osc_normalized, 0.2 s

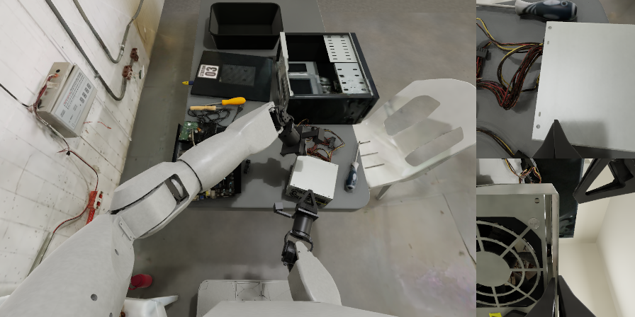R 440 -190 93, 94 -34 0, 0 -1 100, 3. L 573 -174 132, -14 -60 -79, -97 25 -1, 0. Base. Head 0 62. Camera 162 57 855, 47 0 -88, 1 -100 0

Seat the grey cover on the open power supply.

[0.001, 0.000, 0.005, 0.000, 0.000, 0.000, 1.00, -0.067, -0.181, -0.084, -0.003, 0.006, -0.013, 1.00, 0.000, 0.000, 0.000, 0.000, 0.000]
